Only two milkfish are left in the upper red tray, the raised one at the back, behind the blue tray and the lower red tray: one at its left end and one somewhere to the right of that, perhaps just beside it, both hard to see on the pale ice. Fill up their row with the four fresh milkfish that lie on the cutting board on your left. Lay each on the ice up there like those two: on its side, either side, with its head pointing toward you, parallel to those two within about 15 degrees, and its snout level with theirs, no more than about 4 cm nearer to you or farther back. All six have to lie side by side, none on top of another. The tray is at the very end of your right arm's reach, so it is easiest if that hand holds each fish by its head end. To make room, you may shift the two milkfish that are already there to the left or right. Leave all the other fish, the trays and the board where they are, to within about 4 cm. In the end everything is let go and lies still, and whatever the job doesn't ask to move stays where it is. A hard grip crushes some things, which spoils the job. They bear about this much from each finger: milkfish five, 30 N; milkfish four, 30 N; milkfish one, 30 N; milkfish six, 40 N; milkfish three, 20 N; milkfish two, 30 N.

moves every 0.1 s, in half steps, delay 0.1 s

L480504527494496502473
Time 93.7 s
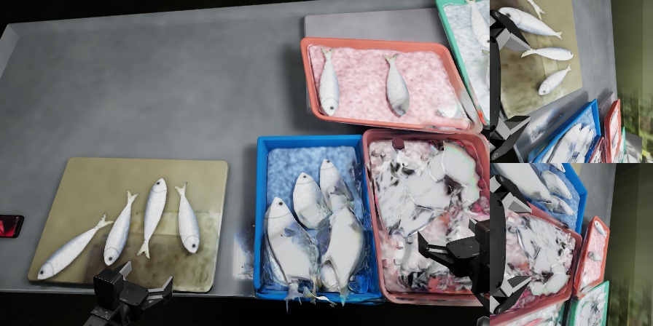C564 R591700300487557581598496519107e578695184 L425706281527559576595498467107e423676162

L461508554489490504473
L447510580488488507480
L442518589486488508495e418554632
L443530592486488508500e428536630
L444542588485488506500
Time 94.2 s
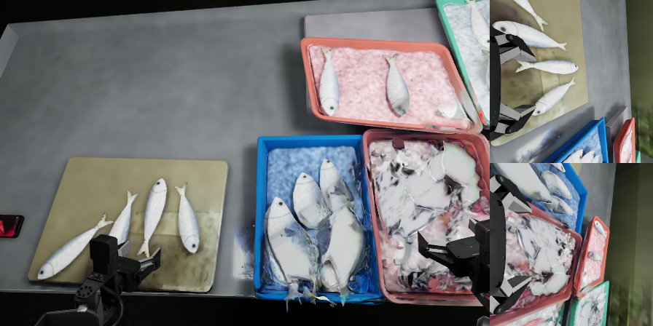C564 R591700300487557581598496519107e578695184 L411713298515572568598500479080e410686183

L460542569488492502500
L468536555490494502500
L483522528494496500500
L495504510
hold
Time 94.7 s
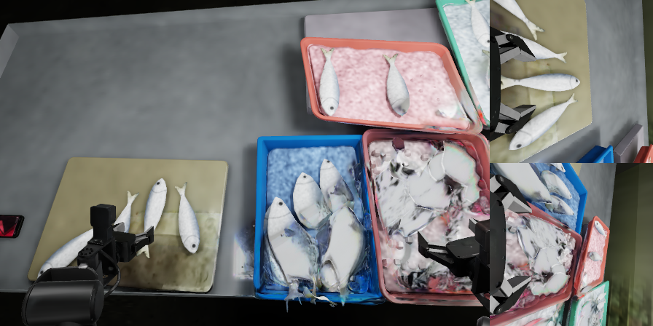C564 R591700300487557581598496519107e578695184 L405720309511576564599499484080e404690201

hold
L503524518
L505546536
L509560546
L508564550499500503500
L508554542
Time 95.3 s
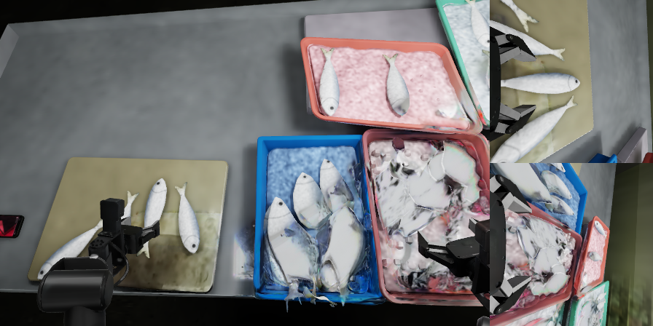C564 R591700300487557581598496519107e578695184 L405730317510576564599500484080e405691204

L508540533
L504524522
L503516514
L501506508
hold
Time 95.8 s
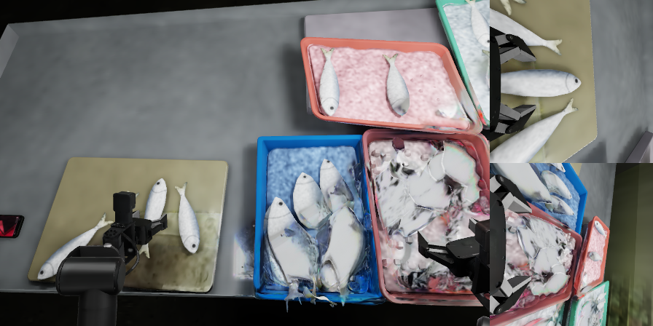C564 R591700300487557581598496519107e578695184 L407738323510577563599500484080e406692209

L499500503502502499466
L498500501500502500466
L499502498500500500476
L500500500
L500500500
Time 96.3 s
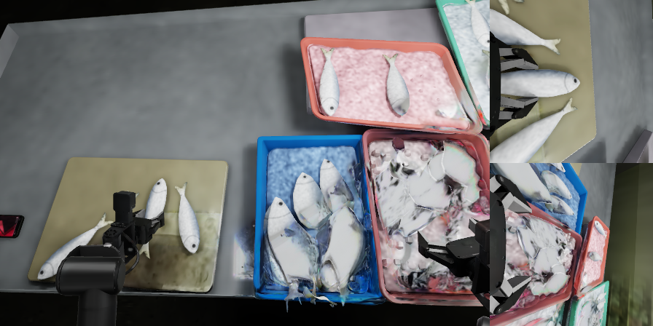C564 R591700300487557581598496519107e578695184 L407737323511576564599500483054e406692210

L500500500500500500504
hold
hold
R471488507500488496472 L500498500500500500492
R443476513503476490472 L500498500500500500492
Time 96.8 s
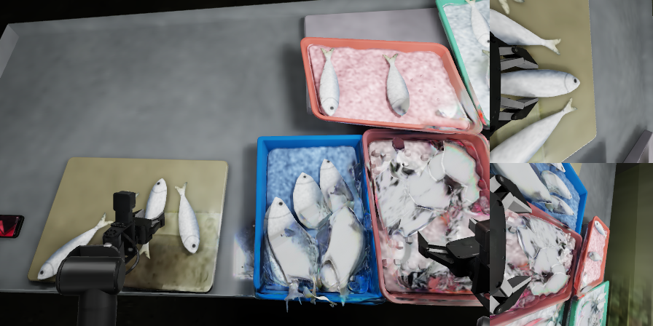C564 R589700300485557581597495522100e581694185 L407737323511577563599500483056e406692210

R419464518504466488479 L500478500500500500494
R409464520503462486494 L500458500500500500494
R406464523507460485500 L509430507503506503495
R403468522508460486500 L518416508504512505505
R405472519508462488500 L542418510507526508500
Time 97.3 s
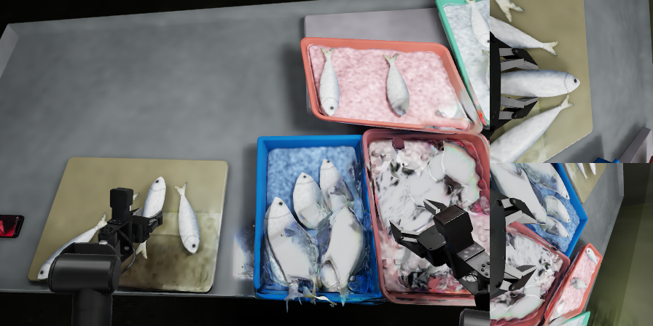C564 R567692306467557575584482551079e593691193 L409727323512577562598501479054e402689212

R405472521508462488500 L557430510507538512500
R405478519508460488500 L576446508505546513500
R405480521510460488500 L580450508508548514500
R407486520511462489500 L584454507509548514500
R407486520511462489500 L583458505509548514500
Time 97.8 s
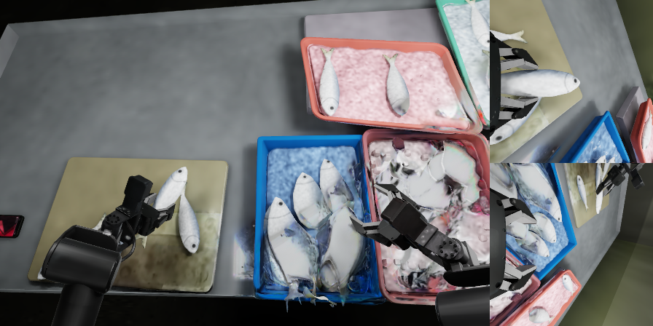C564 R543686311448555565559468574079e603687209 L427712325527576559582514444054e390679219

R407492520511462489500 L583460505511548513500e453438535
R408492522512460491500 L581462505513548512500e459438539
R410498522512462493500 L579466506513548512500
R412500523514464492500 L579468506514548510500
R417504517512466493500 L579472506514548510500
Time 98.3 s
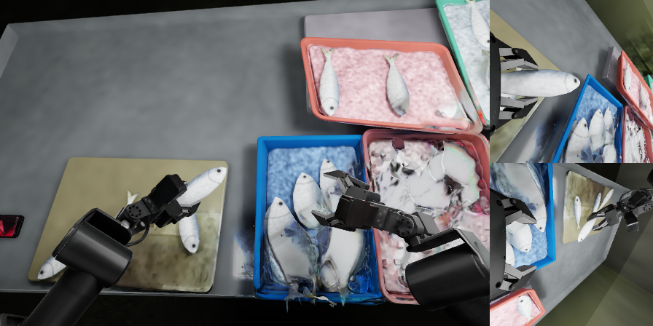C564 R519685316431553550528456585079e605683225 L449703326545573552549529418054e382666228

R424504518511468496500 L579474504514548510500
R447504514507478497500 L581474505515548505500
R471504509506488498500 L580476508516548502500
R486502503 L580482508518546502500
R496502501 L579484506518546502500
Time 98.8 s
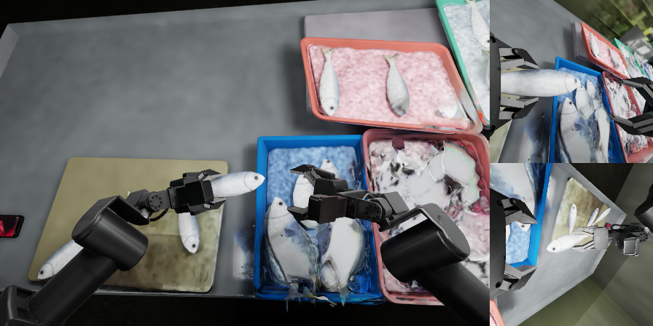C564 R507685318425551541512450586079e602682234 L469697327561569539508543410054e384664238

L566486505513538499500
L552488506510530498500
L530492506506516500500
L514496503503506501500
L504496500
